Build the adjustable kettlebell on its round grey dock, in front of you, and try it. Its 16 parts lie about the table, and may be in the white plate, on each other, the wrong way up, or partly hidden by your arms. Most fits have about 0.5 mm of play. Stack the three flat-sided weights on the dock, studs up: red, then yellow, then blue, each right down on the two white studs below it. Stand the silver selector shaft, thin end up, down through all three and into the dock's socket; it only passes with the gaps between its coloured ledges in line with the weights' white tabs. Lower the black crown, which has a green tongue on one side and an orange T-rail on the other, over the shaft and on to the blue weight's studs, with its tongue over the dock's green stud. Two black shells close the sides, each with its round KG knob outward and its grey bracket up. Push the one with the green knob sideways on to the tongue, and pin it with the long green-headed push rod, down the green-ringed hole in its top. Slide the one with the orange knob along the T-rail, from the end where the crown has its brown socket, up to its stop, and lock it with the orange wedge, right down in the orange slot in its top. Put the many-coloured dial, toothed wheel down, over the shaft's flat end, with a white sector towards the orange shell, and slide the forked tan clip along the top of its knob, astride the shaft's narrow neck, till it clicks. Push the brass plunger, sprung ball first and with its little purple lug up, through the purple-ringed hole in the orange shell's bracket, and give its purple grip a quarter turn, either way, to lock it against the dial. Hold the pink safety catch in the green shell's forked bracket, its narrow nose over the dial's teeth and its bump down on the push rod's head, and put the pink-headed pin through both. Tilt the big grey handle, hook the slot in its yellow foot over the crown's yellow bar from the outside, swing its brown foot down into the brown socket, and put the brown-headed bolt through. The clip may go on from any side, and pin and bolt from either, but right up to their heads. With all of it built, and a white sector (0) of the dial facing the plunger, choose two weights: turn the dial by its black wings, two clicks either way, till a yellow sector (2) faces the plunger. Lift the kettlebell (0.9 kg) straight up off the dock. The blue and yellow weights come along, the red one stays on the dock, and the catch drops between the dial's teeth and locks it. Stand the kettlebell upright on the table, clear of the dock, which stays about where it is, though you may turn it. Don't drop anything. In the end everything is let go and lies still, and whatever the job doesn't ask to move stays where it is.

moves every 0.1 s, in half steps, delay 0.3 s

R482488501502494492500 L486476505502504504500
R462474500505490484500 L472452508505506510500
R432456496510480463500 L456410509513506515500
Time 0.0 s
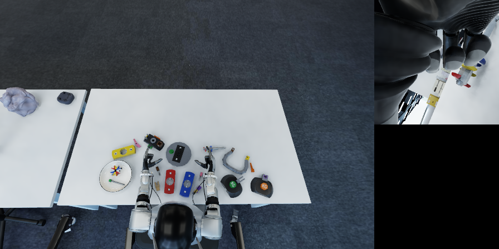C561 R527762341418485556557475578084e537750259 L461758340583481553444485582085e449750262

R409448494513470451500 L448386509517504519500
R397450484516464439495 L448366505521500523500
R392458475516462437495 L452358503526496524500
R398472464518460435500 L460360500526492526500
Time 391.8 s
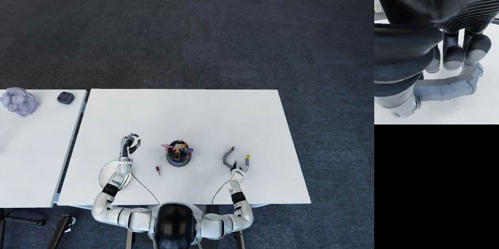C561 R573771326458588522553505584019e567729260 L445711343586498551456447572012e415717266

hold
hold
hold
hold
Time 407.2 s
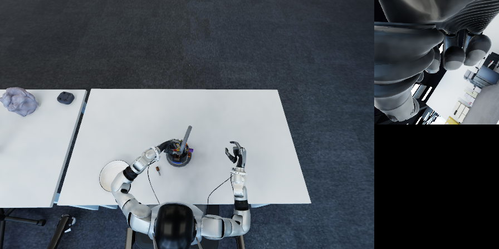C561 R556712336419483557556447564030e565734253 L494719334595509470529516594020e430719290

L487524513496494500490
L494514506
L496510504
L496508502
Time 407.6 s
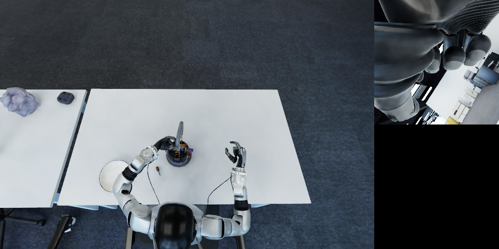C561 R556712336419483557556447564030e565734253 L490720340599498485515526595020e430722289

L496508502
L496508502
L498506502
L498504502
hold
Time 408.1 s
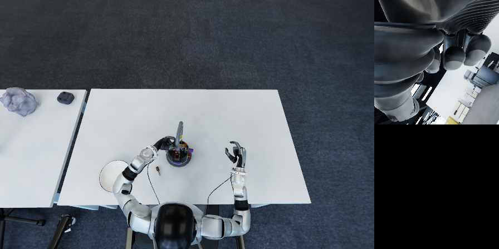C561 R556712336419483557556447564030e565734253 L490721340599498485515526595020e430722289

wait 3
L498506500
L498512500502502500490
L498512500
L500504500
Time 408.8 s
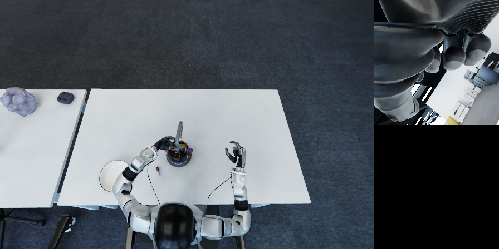C561 R556712336419483557556447564030e565734253 L489722340599498486514526595020e430723289

hold
hold
hold
L502504498
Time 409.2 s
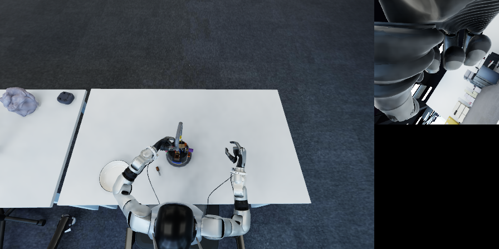C561 R556712336419483557556447564030e565734253 L489724340599499485515526596020e430723288

L502506498502500502490
L502508496
L504508496
L502508496
L502508496
L502508496
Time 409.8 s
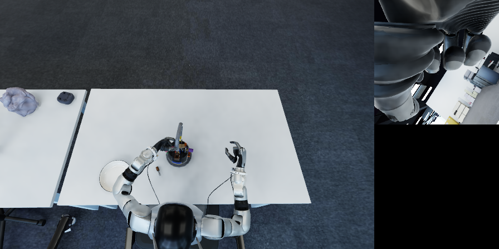C561 R556712336419483557556447564030e565734253 L489725340599499485515526596020e430724288

L504508496
L502504498
hold
hold
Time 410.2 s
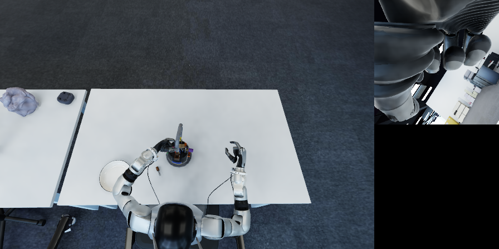C561 R556712336419483557556447564030e565734253 L489726340599499485515525596020e430725287

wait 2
L502504498
L502510496
L502512494
L500510494
L500504492
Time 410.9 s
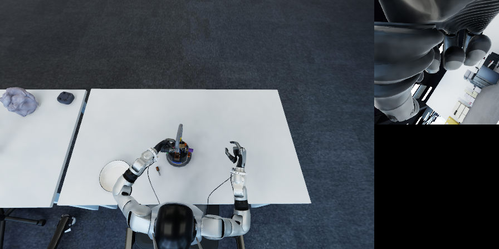C561 R556712336419483557556447564030e565734253 L489727339599499485514525596020e430725286

L499498488
L499496486
L499494488
L500494492
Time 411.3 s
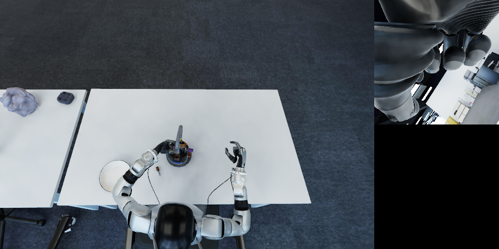C561 R556712336419483557556447564030e565734253 L489729338599500485514525596020e429726285

L498496496
hold
hold
hold
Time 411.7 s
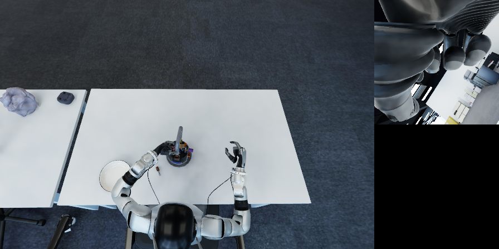C561 R556712336419483557556447564030e565734253 L489729336599501485514524596020e429726284

hold
hold
hold
hold
L500502496504498500490
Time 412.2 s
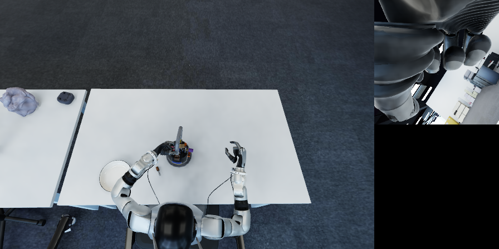C561 R556712336419483557556447564030e565734253 L489728336599500485514524596020e429726284

L500506494508498500490
L499512490514500499490
L499514488516502499490
L499518486520502499490
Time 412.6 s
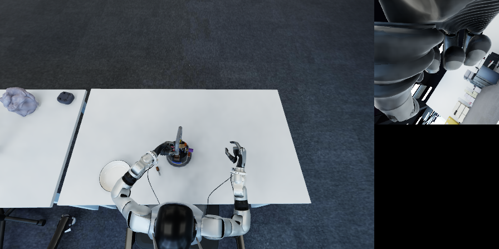C561 R556712336419483557556447564030e565734253 L489729336599499486514524596020e428727283

L499518486522500499490
L501518486520500501490
L501518488518502501490
L502514492516502501490
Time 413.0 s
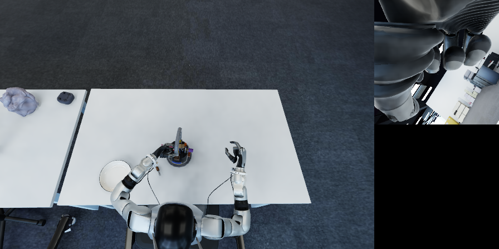C561 R556712336419483557556447564030e565734253 L488731334599498486514515598020e427729280

L502514492516502499490
L502516492516500499490
L502514492514500499490
L502510494510500501490
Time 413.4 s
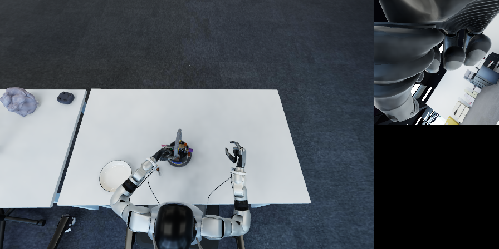C561 R556712336419483557556447564030e565734253 L488733332599498486514506599020e427732276

L502506498
L502504498
hold
hold
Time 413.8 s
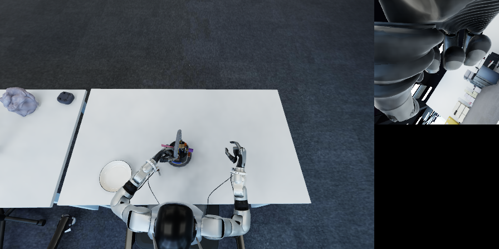C561 R556712336419483557556447564030e565734253 L488735331599499486514499599020e427734274

hold
L502502500502500500514
hold
hold
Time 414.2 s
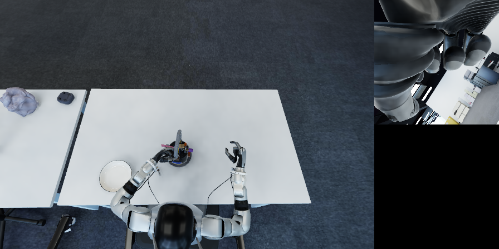C561 R556712336419483557556447564030e565734253 L488735331599499486514499599020e427734274

L500504500496500502493
L500504500496500502492
hold
hold
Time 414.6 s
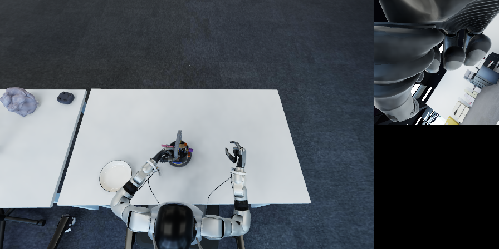C561 R556712336419483557556447564030e565734253 L488735331599499486514497599025e428734274

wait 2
L500500498500502500510
L498502500500502500510
L486502501
L476502503
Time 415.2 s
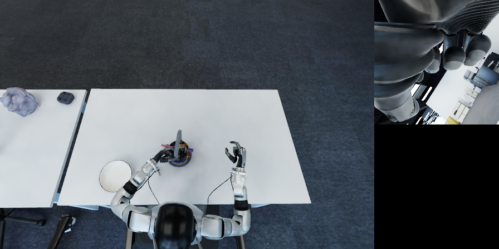C561 R556712336419483557556447564030e565734253 L488736331599500486514498599022e427734274

L480500503
L480498505
L480498505
L476500505
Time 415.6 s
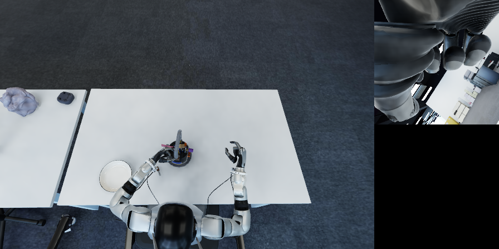C561 R556712336419483557556447564030e565734253 L486736331599501484516498599025e427733274

L476500505
L478500503
L478500505
L482500503
